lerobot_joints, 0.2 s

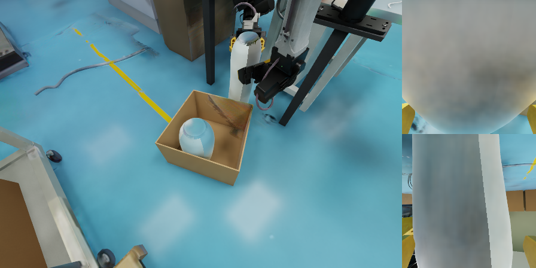R joints 165 151 51 -9 62 -67, -175 -86 412, 37 81 -46, -90 43 3, 94. L joints -81 159 31 74 54 47, -89 -2 405, -75 -46 -48, -53 85 0, 94. Camera -707 -315 870, 34 37 -87, 65 -76 -7
{"right_j1.pos": 165.4, "right_j2.pos": 150.8, "right_j3.pos": 50.9, "right_j4.pos": -8.7, "right_j5.pos": 61.7, "right_j6.pos": -66.9, "right_grip.pos": 100, "left_j1.pos": -81.2, "left_j2.pos": 159.3, "left_j3.pos": 31.5, "left_j4.pos": 73.9, "left_j5.pos": 54.4, "left_j6.pos": 47.4, "left_grip.pos": 100}

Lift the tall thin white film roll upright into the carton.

{"right_j1.pos": 163.1, "right_j2.pos": 153.4, "right_j3.pos": 50.2, "right_j4.pos": -5.8, "right_j5.pos": 63.2, "right_j6.pos": -71.0, "right_grip.pos": 100, "left_j1.pos": -81.0, "left_j2.pos": 160.5, "left_j3.pos": 33.4, "left_j4.pos": 74.6, "left_j5.pos": 57.2, "left_j6.pos": 46.3, "left_grip.pos": 100}
